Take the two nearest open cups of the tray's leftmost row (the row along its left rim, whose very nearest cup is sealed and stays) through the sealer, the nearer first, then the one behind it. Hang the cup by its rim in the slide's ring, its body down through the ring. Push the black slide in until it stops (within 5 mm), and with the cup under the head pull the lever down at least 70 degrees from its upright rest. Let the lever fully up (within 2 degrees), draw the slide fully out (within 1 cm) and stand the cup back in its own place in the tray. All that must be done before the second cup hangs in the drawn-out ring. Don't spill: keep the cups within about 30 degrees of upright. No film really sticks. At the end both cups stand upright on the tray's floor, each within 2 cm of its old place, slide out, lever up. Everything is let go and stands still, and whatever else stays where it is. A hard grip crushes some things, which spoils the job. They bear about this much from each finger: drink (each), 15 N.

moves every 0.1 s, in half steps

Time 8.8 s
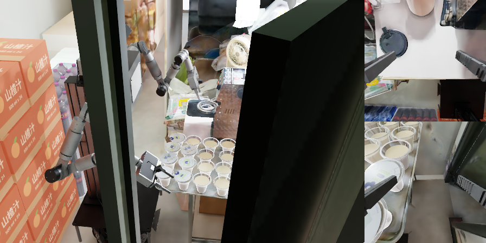C534 R487789544578562489486501401093e361768546 L529785747532595498490502400092e471771759

L500474498
R498506502 L503448494498500502500
R498506502 L507416489498502504500
L507394487499502506500
L508394463
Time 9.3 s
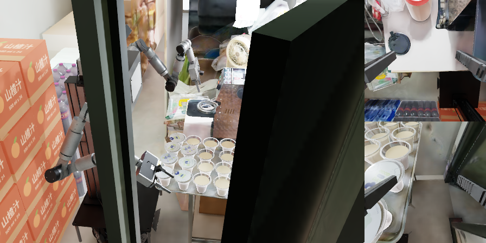C534 R487788544578562489486501401093e361768546 L529767744527596498488502401092e487758753

L507404439496502498500
L502442411497504492500e541446509
L497476398499506490500
L495496384497506488500
L497502382496504486500
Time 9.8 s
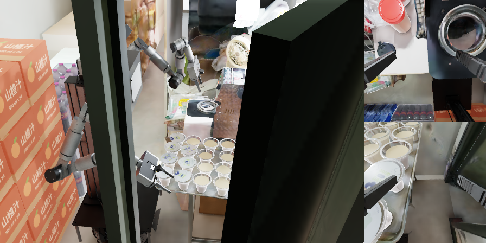C534 R487788544578562489486501401093e361768546 L529757720533594496484501401092e496748744

L495504384497502488500e501498458
L495504386497502488500e502492464
L496506410497504490500
L498502430497502492500
L500500462
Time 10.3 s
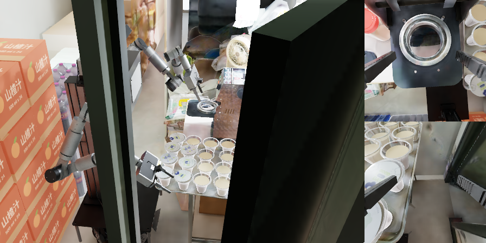C534 R487788544578562489486501401093e361768546 L528759696541591494482502402092e495748735

L500498486e504496502
Le505496508
hold
hold
hold
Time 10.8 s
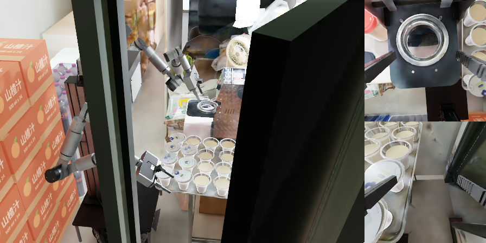C534 R487788544578562489486501401093e361768546 L528759696541591494482501402092e495747734

L493502473498508500493
L484504445500518500493
L476508414500528500482
L470510391498534500485
L467510383498536500479
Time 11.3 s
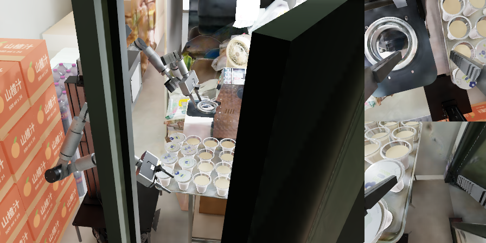C534 R487788544578562489486501401093e361768546 L523761676538591484462500408071e494746727

L467510383500536500484
L467514383500536500478
L467520383498536500484
L479550402498532500484e468526467
L487580419500528500489e458548481
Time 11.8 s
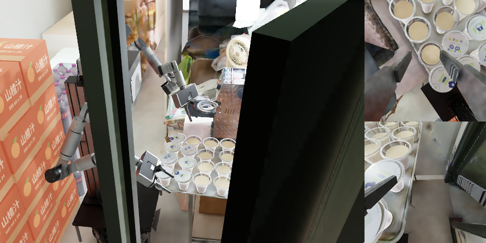C534 R487788544578562489486501401093e361768546 L516767649532591473435500424043e491746717

L497604452500518500493
L508612479498510500500
L512596497500506502500e454560519
L508574497e448552502
L502544496
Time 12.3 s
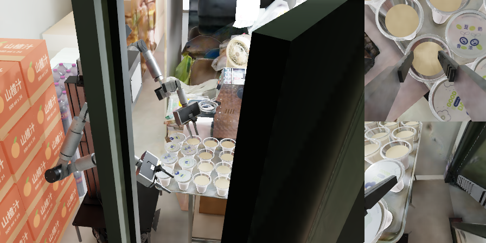C534 R487788544578562489486501401093e361768546 L517793642528591470428500431037e480761721

L498520498
L500504500e481512492
Le483510490
hold
hold
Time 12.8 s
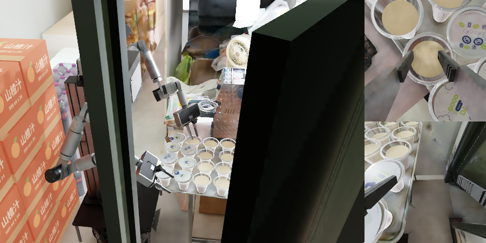C534 R487788544578562489486501401093e361768546 L518794642529591470428500431037e477763720

hold
L496510496500502500500
L489518493
L491522495e464522488
L498524498e458526485
L496520498500500500505
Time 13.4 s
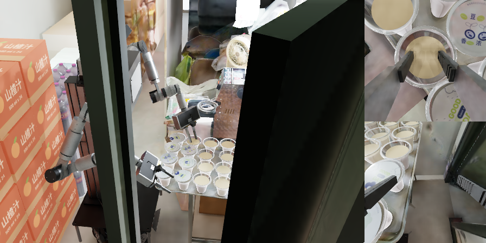C534 R487788544578562489486501401093e361768546 L516799641528591470427500432038e472766718

L498514500500500500505
L500506500
Le483506490
Le485506490
hold
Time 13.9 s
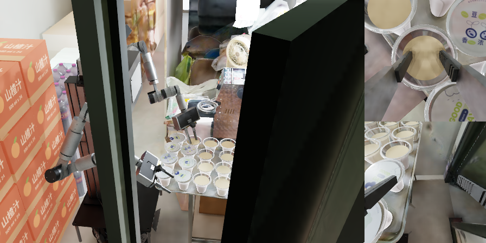C534 R487788544578562489486501401093e361768546 L516800641529591469427500432042e469768718

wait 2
L500502502
L500502504
hold
Le485504492
Le485504492
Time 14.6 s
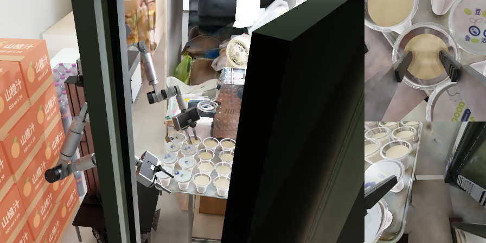C534 R487788544578562489486501401093e361768546 L516801642528591470427500432042e468768717

hold
hold
hold
hold
L502500502500500500511
L500500502500500500511
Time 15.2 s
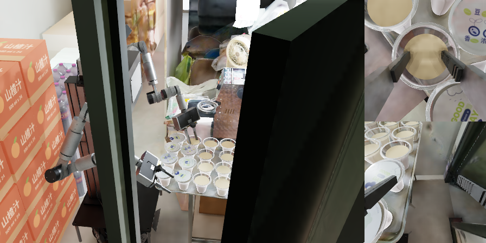C534 R487788544578562489486501401093e361768546 L516801642528591470427500432049e468768717

L500500500500500500505
hold
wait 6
L500492500
L500484500
L500476500
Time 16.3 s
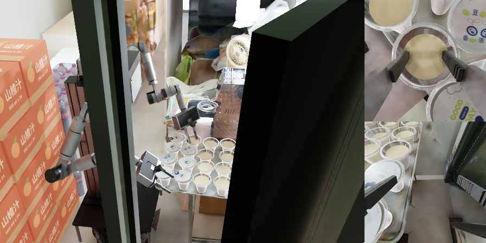C534 R487788544578562489486501401093e361768546 L516800642528591470427500432050e468768716

L500470500e487494473
L500462498e486492467
L500456496
L500456498
L500456500
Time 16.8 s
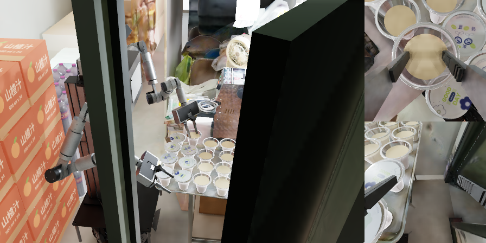C534 R487788544578562489486501401093e361768546 L516789642528591470427500432050e468764710

L500474500
L502494498
L500500500
hold
R515480512500498496500 L500476502
R533460524501496490500 L502452504500498500500
